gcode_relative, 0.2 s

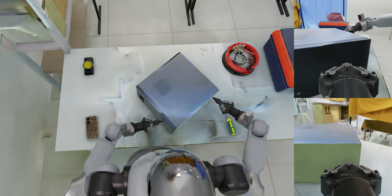R 412 -364 103, 74 60 -32, 63 -78 -1, 0. L 283 -27 96, 22 -94 -26, -97 -23 1, 0. Camera 65 59 1228, 31 -1 -95, -5 -100 -1

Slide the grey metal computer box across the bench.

T1 G91 G1 X1.2 Y0.8 Z2.3 A0.7 B-1.2 C-1.3 S0.0
T2 G91 G1 X0.6 Y-1.2 Z2.4 A-0.5 B-0.5 C0.0 S0.0
